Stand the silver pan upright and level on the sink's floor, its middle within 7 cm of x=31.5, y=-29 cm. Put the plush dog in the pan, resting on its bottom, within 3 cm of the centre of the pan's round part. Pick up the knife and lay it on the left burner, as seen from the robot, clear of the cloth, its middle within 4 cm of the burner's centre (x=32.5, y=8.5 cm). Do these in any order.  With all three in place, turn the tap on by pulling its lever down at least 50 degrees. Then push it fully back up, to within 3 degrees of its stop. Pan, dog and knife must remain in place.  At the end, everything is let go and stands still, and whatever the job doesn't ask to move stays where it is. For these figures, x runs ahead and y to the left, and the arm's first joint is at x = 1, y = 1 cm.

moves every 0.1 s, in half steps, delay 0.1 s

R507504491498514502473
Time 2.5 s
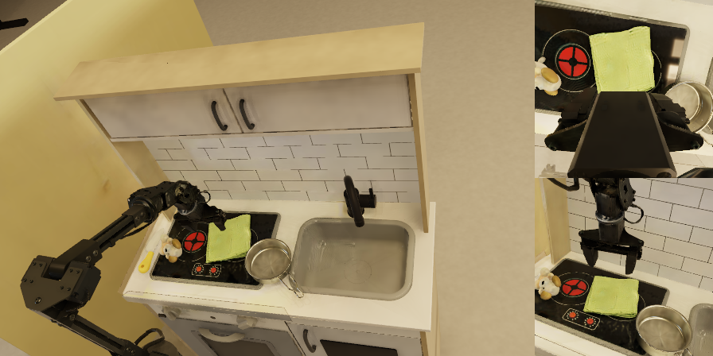C545 R416686401504597525400502508056

R514512484495526503474
R519514481495534505484
R524516477495538507500
R522516477493536507500
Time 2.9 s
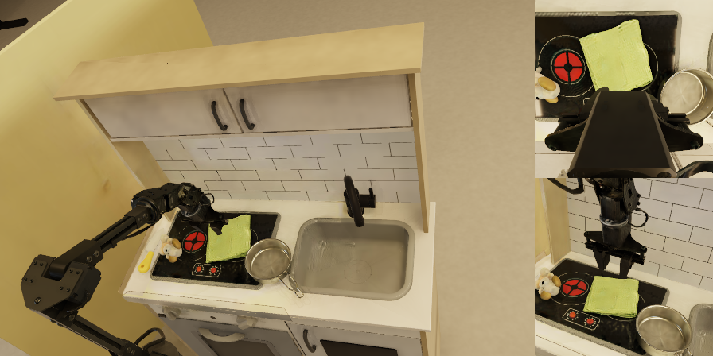C545 R418687399505597524404498526030

R522516477493536505500
R522516475493536505500
R522518473493536505500
R524516475493536505500
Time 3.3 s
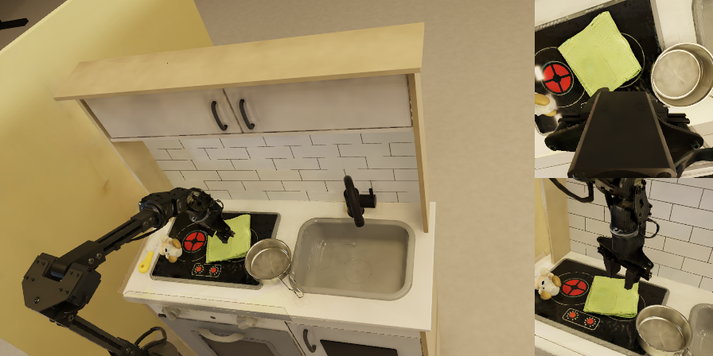C545 R422688395506598520414494551030

R524518475491536507500
R522520473491536507500
R520522473491536507500
R520520473491536507500
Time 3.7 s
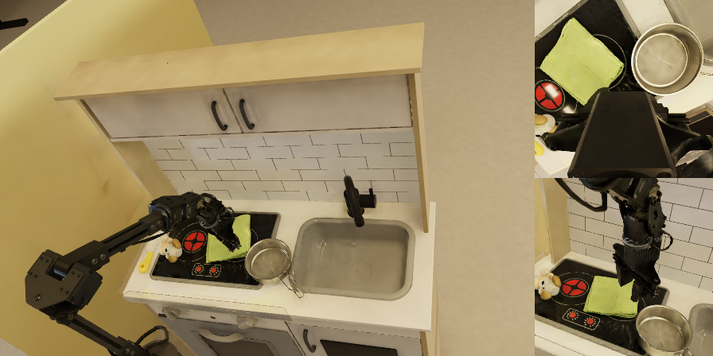C545 R426690391506598517432492573030

R520520473491536507500
R520522473491536509500
R520522473491536509500
R520522473491536509500
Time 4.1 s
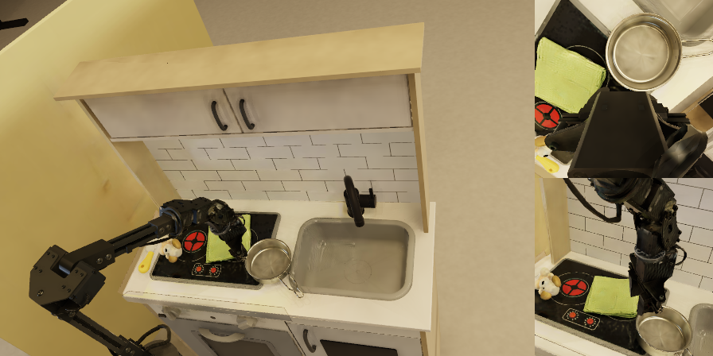C545 R430693387505599512454491588030

R518520472491536509500
R520520473491538509500
R518522474491538509500
R517520478493534509500
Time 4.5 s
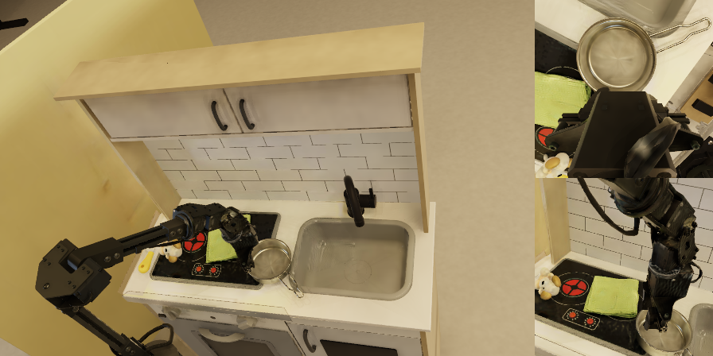C545 R434696382502600507479493598030

R515518482493526507500
R511514483495522505500
R503510490497512506500
R505510493497512506500
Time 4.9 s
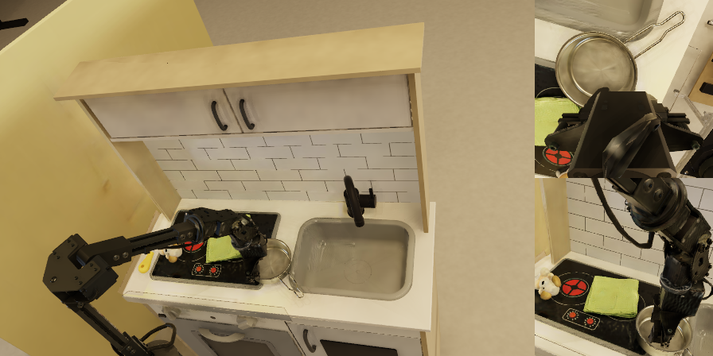C545 R437698379500600504497496600030

R505512491495516505500
R508514489495518505500
R508514489495518505500
R503512492495512505500
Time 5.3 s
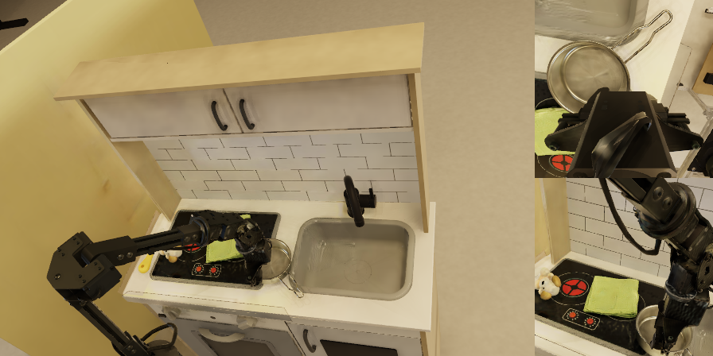C545 R438700377497600503508498600030

R501508496497506504500
R498504498
R500504500
R498504500
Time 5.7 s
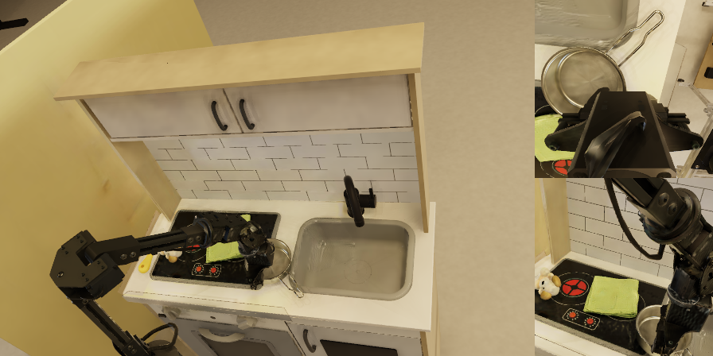C545 R438701376496600502512499599030

hold
hold
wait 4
R500516502
R498534502
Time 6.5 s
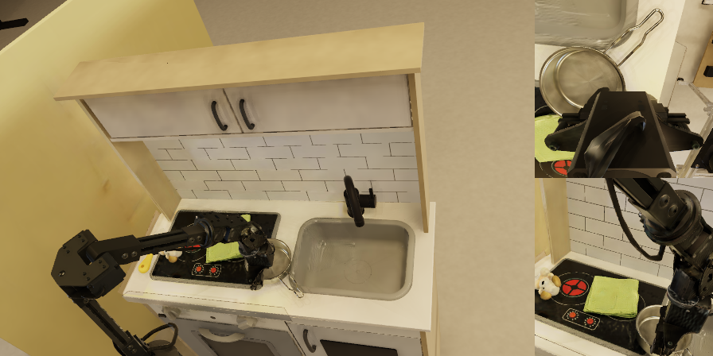C545 R438701376495600501512500599030

R494542501
R494540501
R494526499500498500470
R494512499500498500470
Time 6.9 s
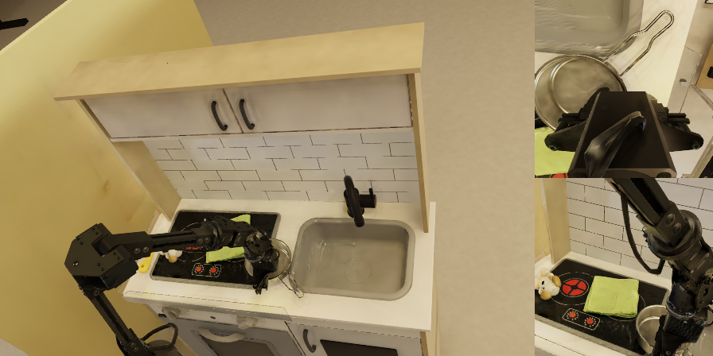C545 R438707377495600501513499599024

R498502500500498500483
R500502498500500500494
R500502498500500498494
R498502498500500498494
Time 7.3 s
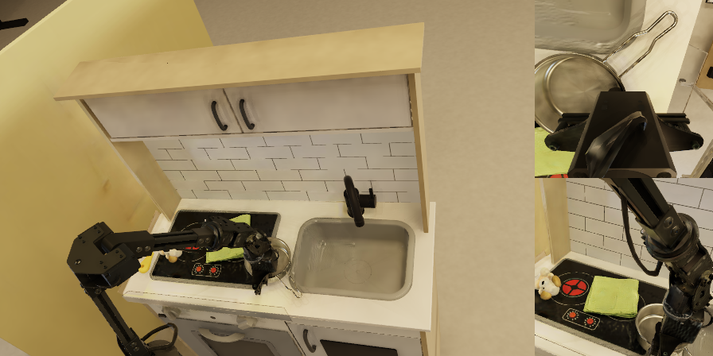C545 R438708377495600501512499599007

R502488498
R506472501
R512464500
R520456501
R518468505
R512482504
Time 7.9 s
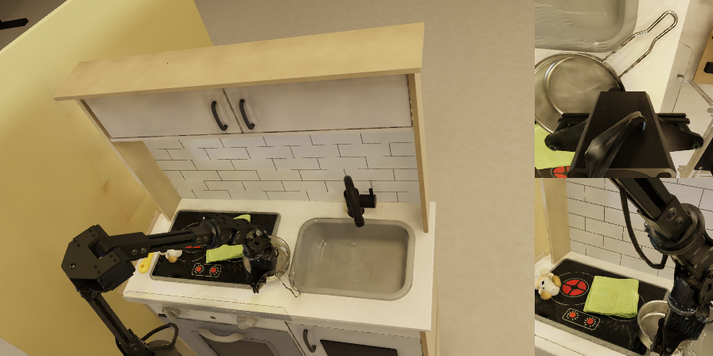C545 R438704377493600500514501599007

R504490503
R504490501
R504490501
R504490503
R504494503
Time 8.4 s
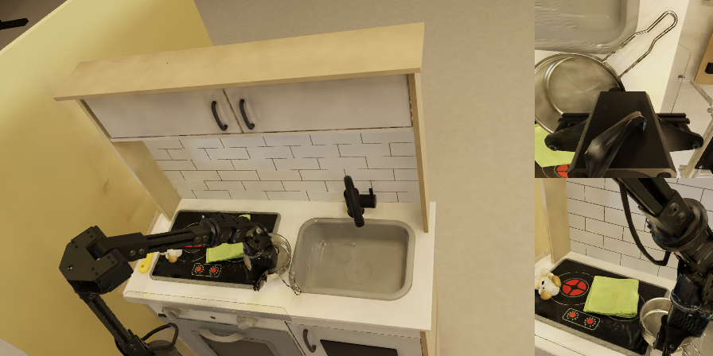C545 R439703377493600501514500599007

R502496500
hold
hold
hold
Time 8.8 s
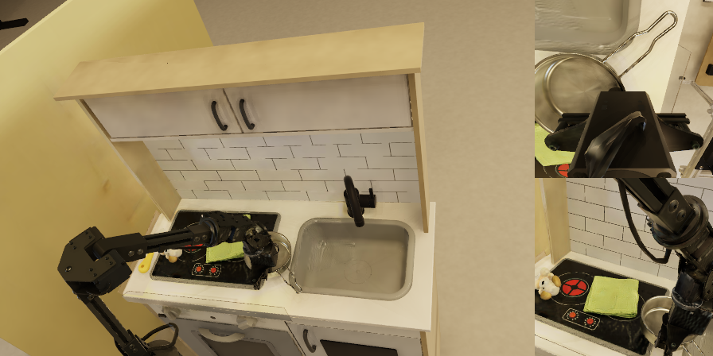C545 R439702377494600501514499599007

hold
R528502502500488500494
R552506506500474500494
R570510506500470498494
R570516504498470500494
R572516504498470498494
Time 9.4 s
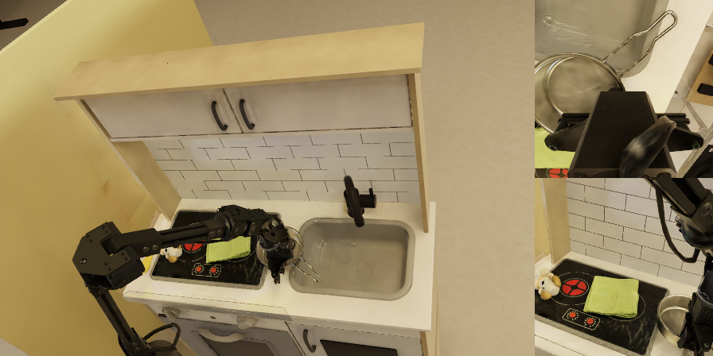C545 R450702378496600502496498600007

R572516506500468498494
R572516506500468500494
R572516504498468500494
R572518504498468498494
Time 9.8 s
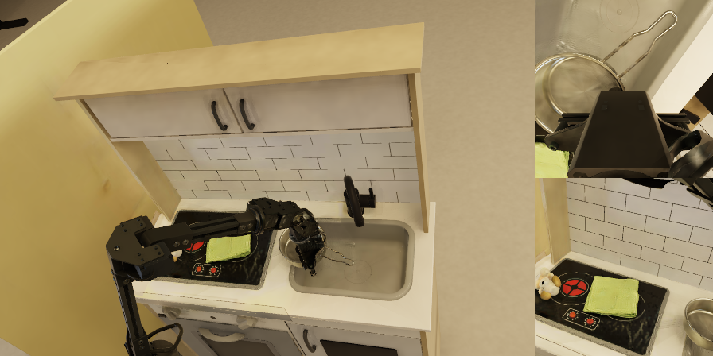C545 R465703380499600502472498596007

R572518504500468498494
R560532505500466500494
R548544503500464500494
R522564499498474500494
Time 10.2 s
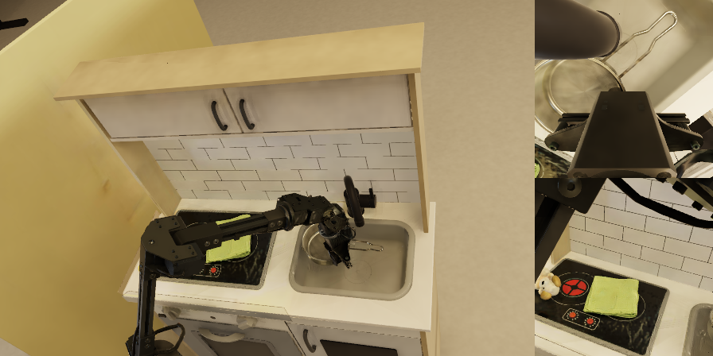C545 R478706381501600502449499586007

R506568499498486500494
R498554500500492500494
R496546499
R496544497
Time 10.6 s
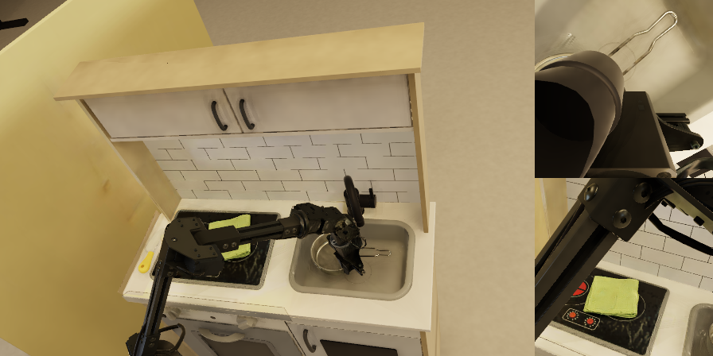C545 R481715381502600502441500581007

R494540499
R494536497
R496528497
R496524499
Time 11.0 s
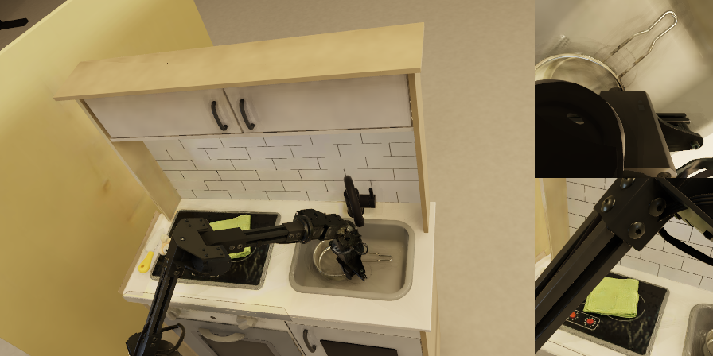C545 R481720382502600502441500581007

R496524499
R496526499
R498526498
R498524500
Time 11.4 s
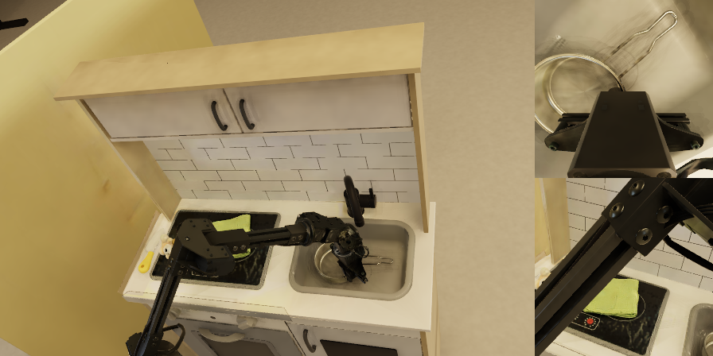C545 R481723382502600502441500581007

R496518499500498502516
R496512499500498502516
R496510497500498502512
R496510497
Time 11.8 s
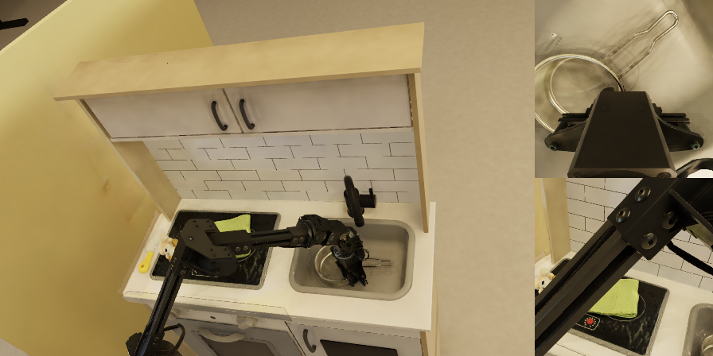C545 R481725381501600501441500580020

R496510497
R496510499
R498508498
R500506500
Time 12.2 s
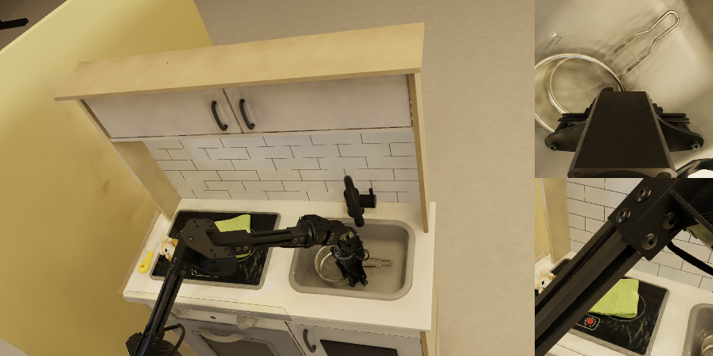C545 R481725381501600501440500580021

hold
hold
hold
hold
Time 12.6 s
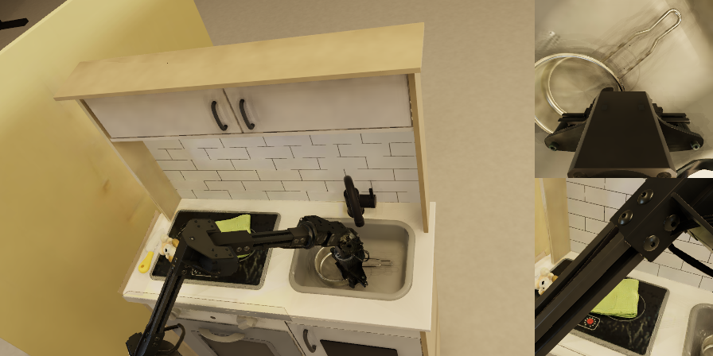C545 R480726381501600501440500580021

R500468500
R500434502500502500500
R491406505500492500500
R485392508502482498500
R474398510502470498500
R466406511502464498500
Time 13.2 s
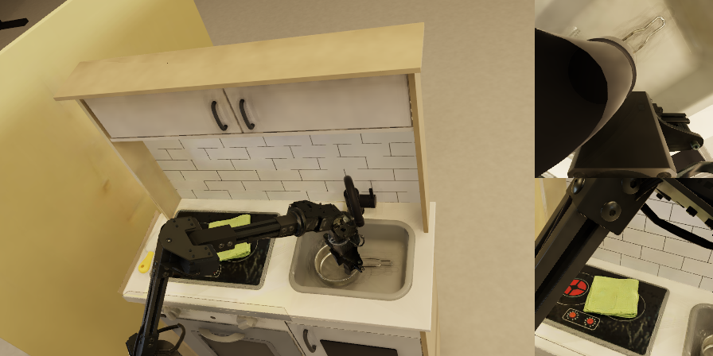C545 R480709381502600502434500575021

R454424513500462500500
R443436520500460500500
R432454522500462500535
R428468522500464500535
